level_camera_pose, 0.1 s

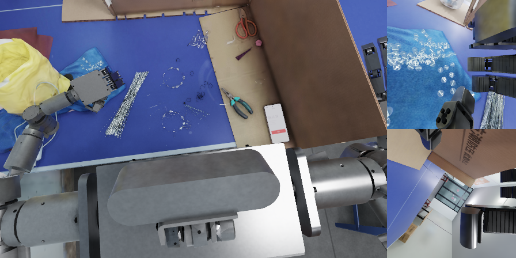R 470 565 258, -12 34 93, 3 94 -34, 124, tips -60 -28 152, -103 -170 146, -79 -190 142, -5 -90 64. L -344 866 332, -14 94 31, 63 -16 76, 7, tips -57 98 111, -56 112 111, -29 126 116, -11 105 33. Camera 910, 0 99 17, 100 0 0
R617641315488534593503594466124t500500500i500500500m500500500r500500500 L414716333486594531563484576007t500500500i500500500m500500500r500500500

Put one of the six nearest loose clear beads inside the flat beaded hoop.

L415716334487594531562484577007i500501500
